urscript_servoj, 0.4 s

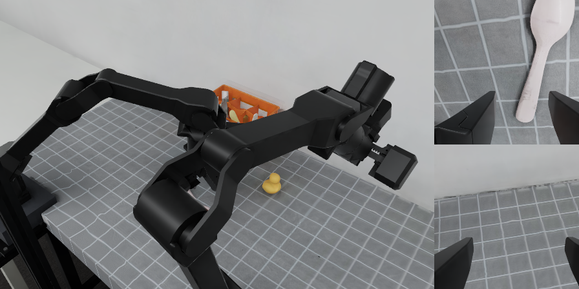R joints -11 76 63 -31 0 0, 373 -376 259, 71 -14 -69, -19 -98 0, 61. L joints -57 138 122 -78 -15 44, 284 -51 74, 17 20 -96, -97 20 -13, 34. Camera -232 -491 737, 62 47 -63, 60 -80 0
servoj([-0.1948, 1.3253, 1.1047, -0.5473, -0.0005, -0.0009]) # right
rq_move(75) # right
servoj([-0.9914, 2.4158, 2.1334, -1.3642, -0.2563, 0.7609]) # left
rq_move(153) # left

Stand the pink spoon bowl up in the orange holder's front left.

rq_move(77) # right
servoj([-1.0370, 2.5384, 2.3006, -1.5024, -0.2710, 0.8359]) # left
rq_move(155) # left
